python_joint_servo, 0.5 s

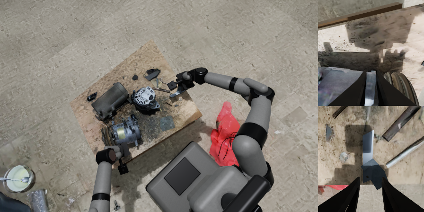R joints -40 61 -50 -91 1 24 -59, 461 -321 46, 5 17 -98, 97 -25 1, 33. L joints -57 49 -70 -96 -88 -53 -23, 423 172 65, 18 -8 -98, 41 91 0, 14. Camera 196 99 1160, 23 -21 -95, -68 -73 0
right.servo_j([-0.697, 1.071, -0.872, -1.585, 0.022, 0.421, -1.032])
right.gripper.move(0.033)
left.servo_j([-0.994, 0.851, -1.224, -1.671, -1.537, -0.928, -0.406])
left.gripper.move(0.014)

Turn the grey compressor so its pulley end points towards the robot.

right.gripper.move(0.032)
left.servo_j([-0.999, 0.920, -1.274, -1.788, -1.193, -0.728, -0.732])
left.gripper.move(0.000)
